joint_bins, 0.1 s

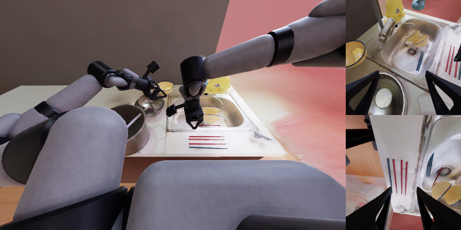R joints -98 28 -87 -116 42 73 -53, 345 -36 111, -13 -17 -98, 99 1 -13, 49. L joints -15 69 3 -139 58 47 -36, 501 120 184, 38 -72 -57, -88 -47 0, 89. Torso joints 628. Base. Camera 63 60 459, 69 0 -72, 0 -100 0

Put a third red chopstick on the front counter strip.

124 129 128 129 128 127 126 142 128 128 128 128 128 128 128 252 128 128 128 128
